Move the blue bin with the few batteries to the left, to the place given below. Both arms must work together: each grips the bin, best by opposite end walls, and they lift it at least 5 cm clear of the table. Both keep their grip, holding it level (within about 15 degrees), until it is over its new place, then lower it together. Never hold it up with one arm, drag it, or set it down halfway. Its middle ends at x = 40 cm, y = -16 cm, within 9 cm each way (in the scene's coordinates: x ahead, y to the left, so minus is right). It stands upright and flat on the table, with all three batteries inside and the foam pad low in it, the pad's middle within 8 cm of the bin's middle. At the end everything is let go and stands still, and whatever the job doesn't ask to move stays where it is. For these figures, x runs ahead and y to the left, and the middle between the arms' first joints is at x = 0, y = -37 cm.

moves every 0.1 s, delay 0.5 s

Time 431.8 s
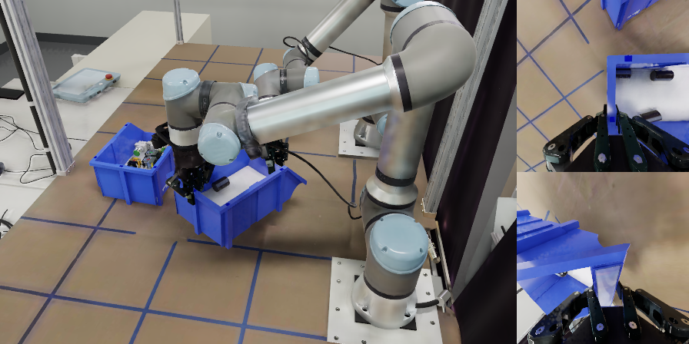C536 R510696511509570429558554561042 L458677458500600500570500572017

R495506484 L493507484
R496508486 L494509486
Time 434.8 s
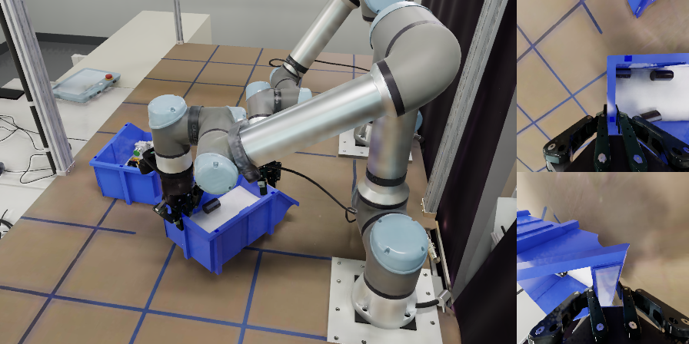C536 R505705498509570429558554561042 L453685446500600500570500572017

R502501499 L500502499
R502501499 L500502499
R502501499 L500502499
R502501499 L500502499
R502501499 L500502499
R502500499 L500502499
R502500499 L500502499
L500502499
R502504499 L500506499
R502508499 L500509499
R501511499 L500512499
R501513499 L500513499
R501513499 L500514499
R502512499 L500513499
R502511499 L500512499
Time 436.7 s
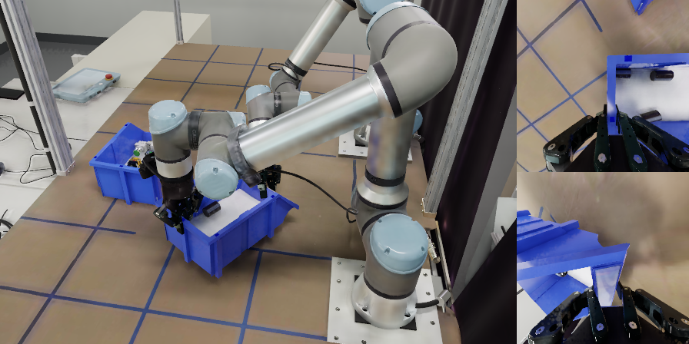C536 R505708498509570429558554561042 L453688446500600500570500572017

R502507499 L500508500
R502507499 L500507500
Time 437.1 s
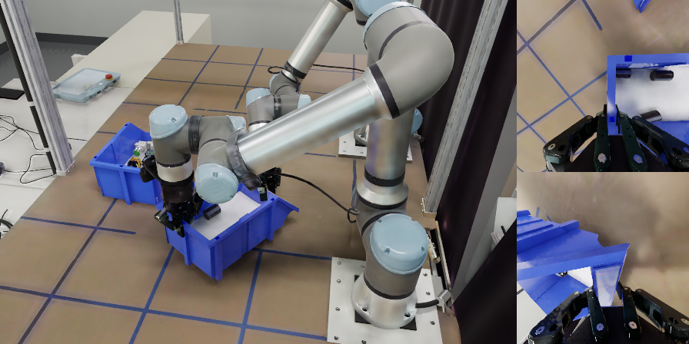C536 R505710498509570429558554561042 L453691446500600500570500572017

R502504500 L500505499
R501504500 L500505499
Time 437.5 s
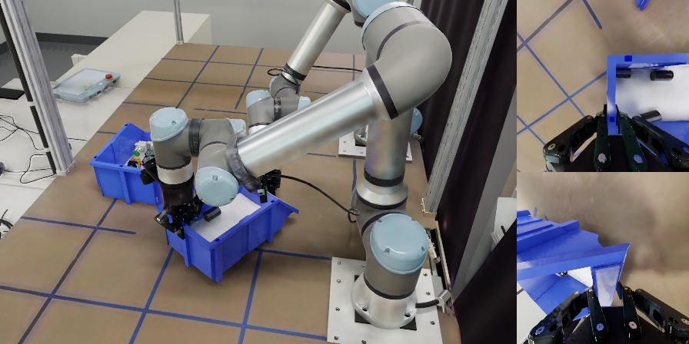C536 R505712498509570429558554561042 L453692446500600500570500572017

R501505499 L500505499
R502505499 L500505500
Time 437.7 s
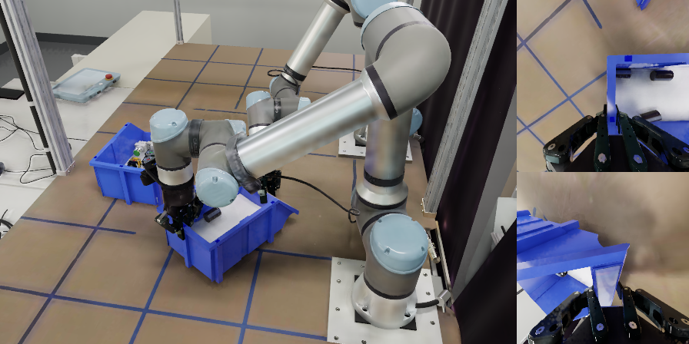C536 R505712498509570429558554561042 L453693446500600500570500572017

R502505499 L500506500
R502505500 L500506500
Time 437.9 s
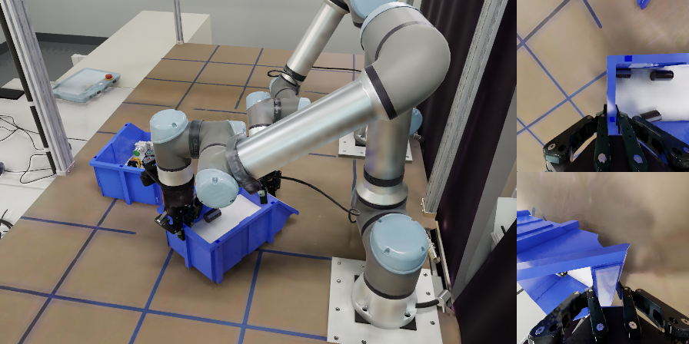C536 R505713498509570429558554561042 L453693446500600500570500572017

R502504500 L500505500
R502503500 L500504500
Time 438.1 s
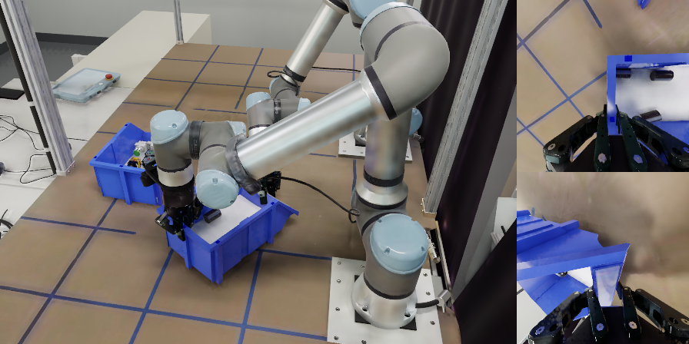C536 R505713498509570429558554561042 L453693446500600500570500572017

R501503500 L500503500
R501502500 L500502500
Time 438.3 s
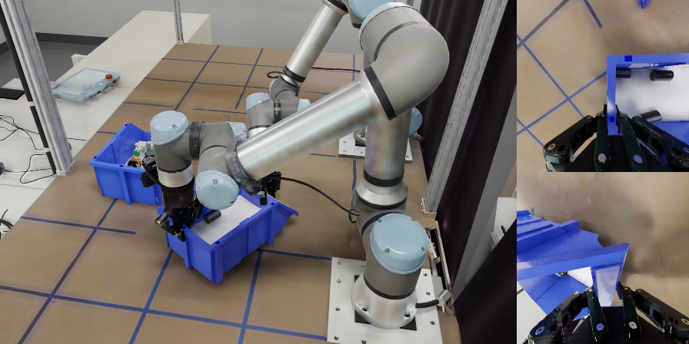C536 R505714498509570429558554561042 L453694446500600500570500572017

R501501500
hold
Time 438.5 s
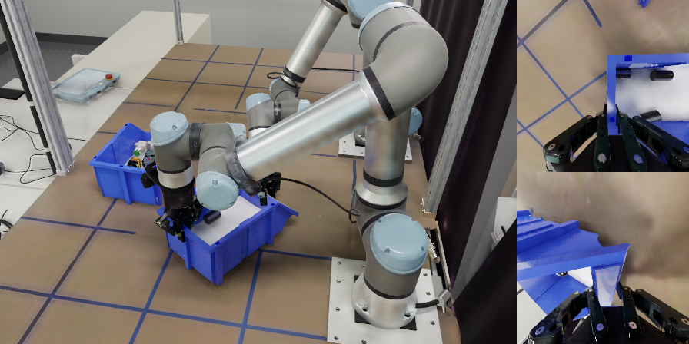C536 R505714498509570429558554561042 L453695446500600500570500572017

hold
hold
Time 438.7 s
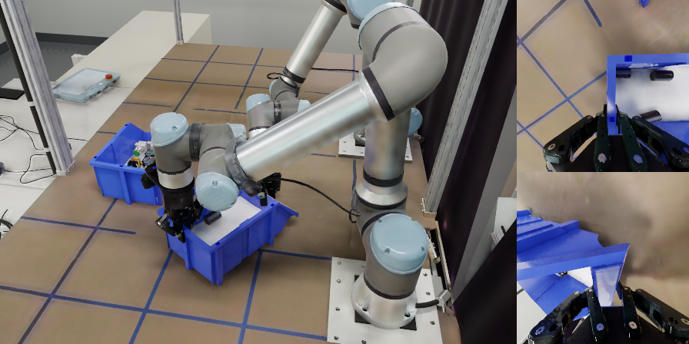C536 R505714498509570429558554561042 L453695446500600500570500572017

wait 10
R502501499500500500522 L500501500500500500522
R502500500500500500522 L500501500500500500522
R502500500500500500528 L500500500500500500540
R502499500500500500528 L500500500500500500540
R504494502500500500537 L501494500500500500540
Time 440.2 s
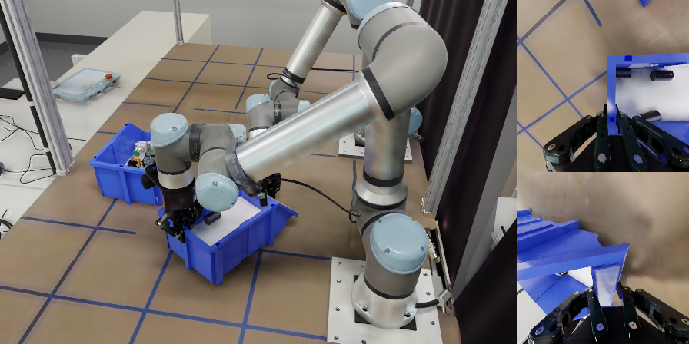C536 R505714498509570429558554561042 L453695446500600500569500572017

R505489504500500500523 L501489500500500500540
R507484506500500500521 L501483500500500500536
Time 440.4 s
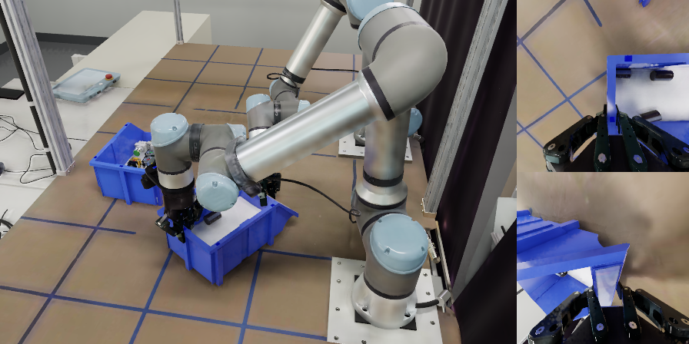C536 R505714498509570429558554561042 L453695446500600500569500572017

R508482508500500500517 L500479500500500500530
R509480509500500500514 L500476500500500500525
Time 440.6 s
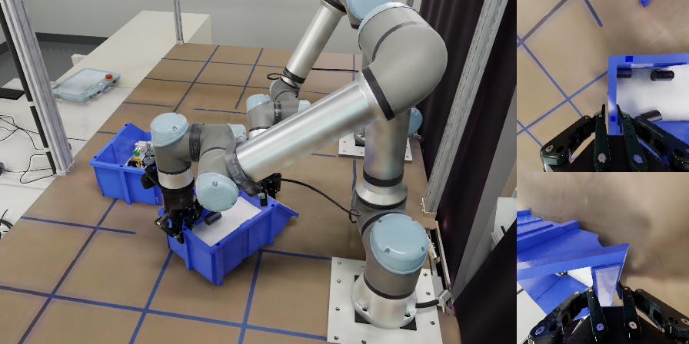C536 R505715498509570429558554561055 L453695446500600500569500572038

R509481509500500500508 L500477500500500500512
R509481509500500500505 L500477500
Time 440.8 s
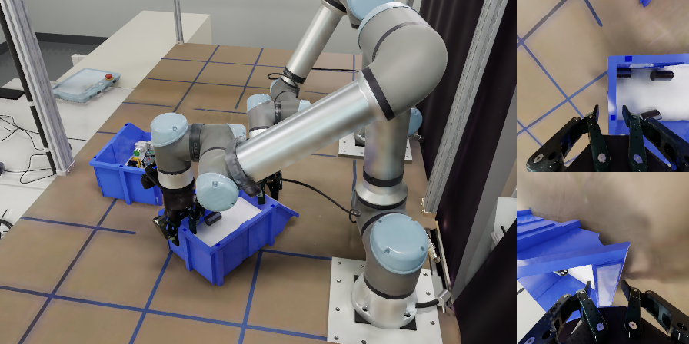C536 R506714499509570429558554561070 L453694446500600500569500572056

R508480508 L500476500
R508479508 L500476501
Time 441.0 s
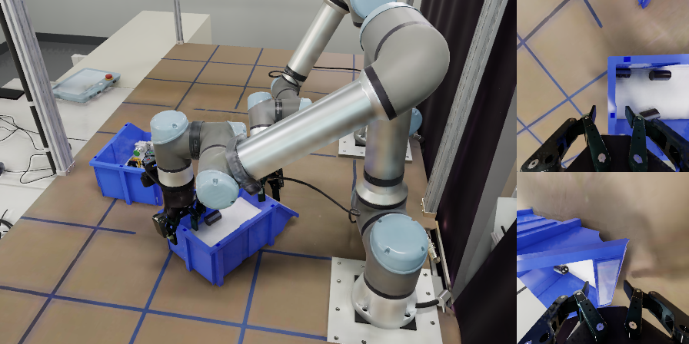C536 R506712499509570429558554561079 L453692446500600500569500572075

R508479508 L500475501
R508478508 L501475501
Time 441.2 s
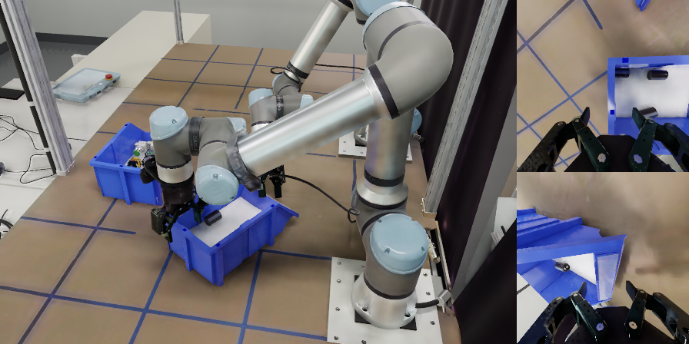C536 R507710500509570429558554561087 L453689445500600500569500572087

R508479507 L501476501
R506484505 L501482501
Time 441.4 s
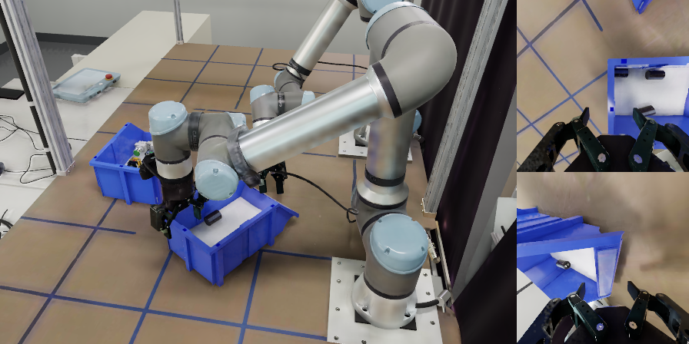C536 R508707501509570429558554561087 L453687445500600500569500572087

R504489503 L501487501
R502494502 L500493501
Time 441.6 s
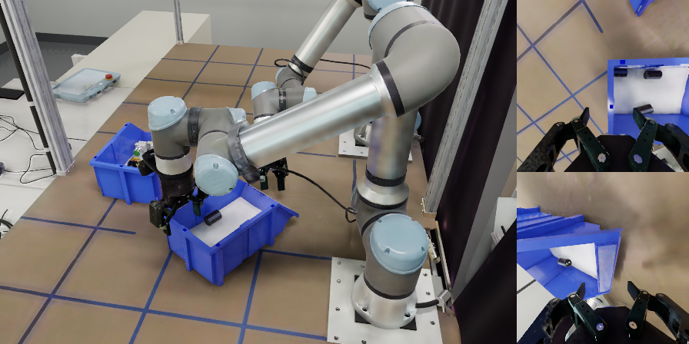C536 R509705502509570429558554561087 L453684445500600500569500572087

R501497501 L500496501
L500498501
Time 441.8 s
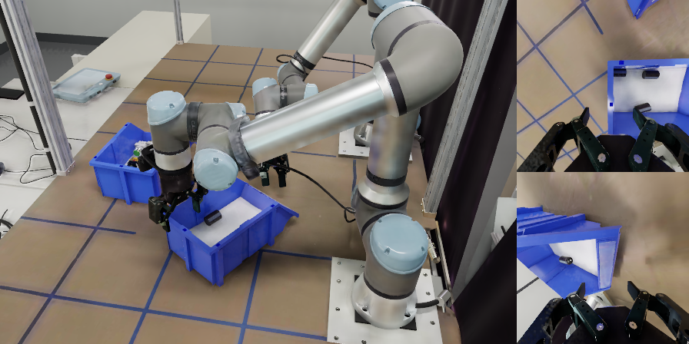C536 R510702503509570429558554561087 L453681445500600500569500572087

hold
hold
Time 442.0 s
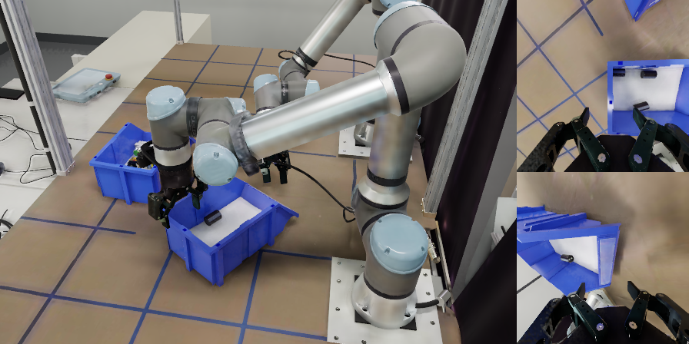C536 R511700504509570429558554561087 L453679445500600500569500572087

hold
hold
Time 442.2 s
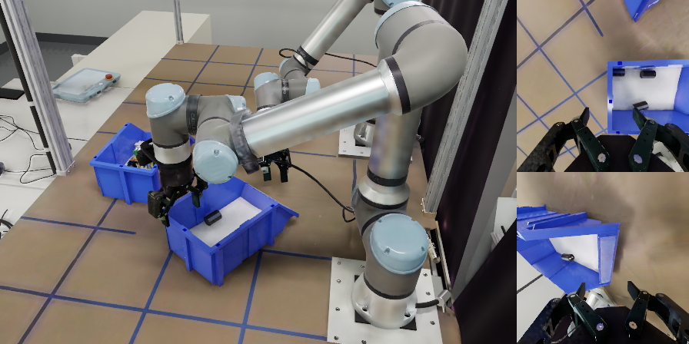C536 R511700504509570429558554561087 L453678445500600500569500572087

hold
hold
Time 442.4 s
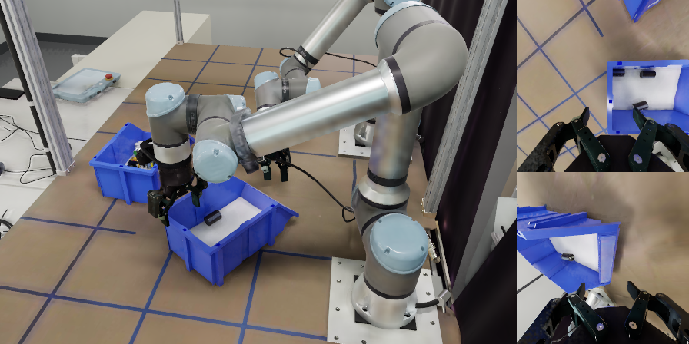C536 R511699504509570429558554561087 L453678446500600500569500572087

hold
hold
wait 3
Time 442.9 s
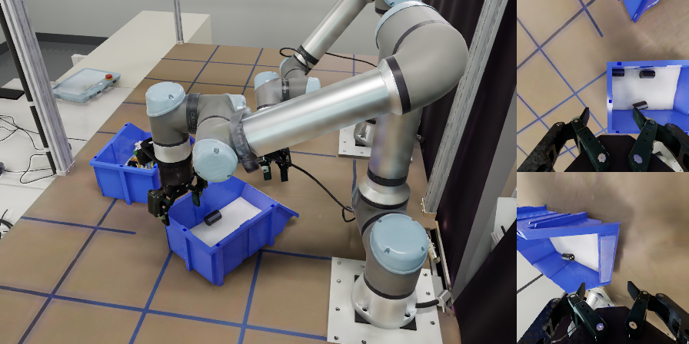C536 R511699504509570429558554561087 L453678446500600500569500572087

hold
hold
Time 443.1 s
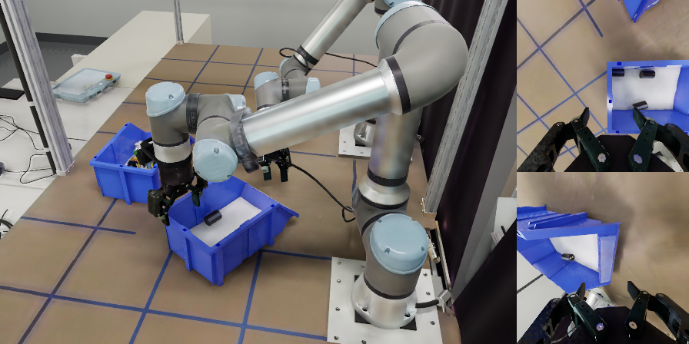C536 R511700504509570429558554561087 L453678446500600500569500572087

hold
hold
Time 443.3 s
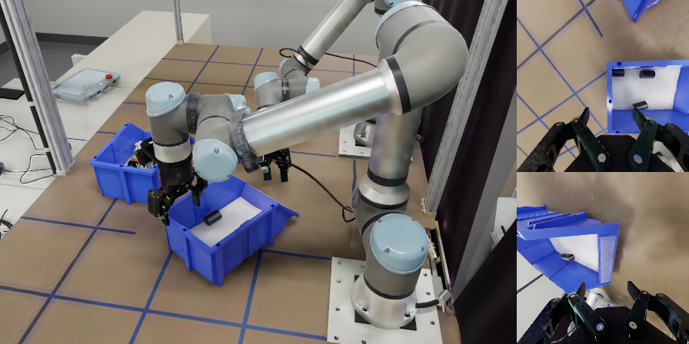C536 R511700504509570429558554561087 L453678446500600500569500572087

done
